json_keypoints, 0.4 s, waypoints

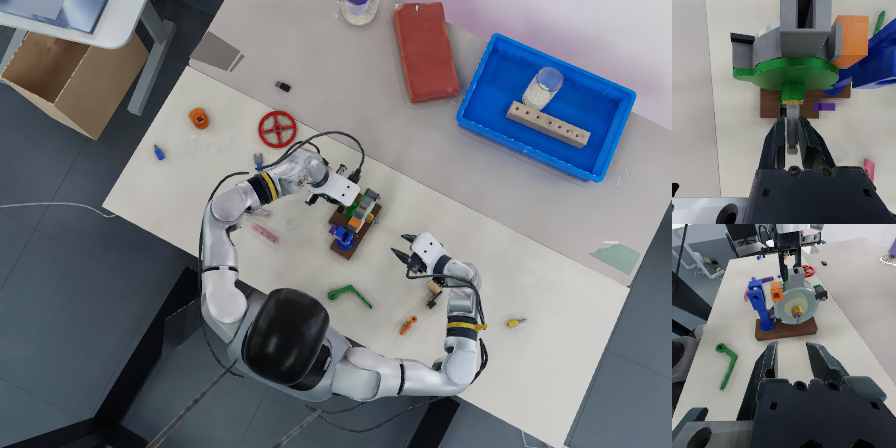R 284 -119 109, 16 86 -49, 97 -22 -8, 31. L 327 41 79, -5 -48 -88, -99 13 -2, 12. Camera 49 -72 1468, 16 7 -98, 40 -91 0
{"right": {"points": [265.1, -221.6, 168.5, 259.0, -113.2, 111.5, 308.7, -124.6, 107.4]}, "left": {"points": [332.9, 98.6, 183.9, 311.4, 43.2, 78.4, 343.2, 39.0, 79.0]}}

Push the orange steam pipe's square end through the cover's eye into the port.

{"right": {"points": [187.1, -298.8, 155.5, 179.1, -195.6, 89.6, 228.5, -208.6, 83.4]}, "left": {"points": [332.9, 98.6, 183.9, 317.4, 42.5, 78.5, 337.3, 39.9, 78.8]}}
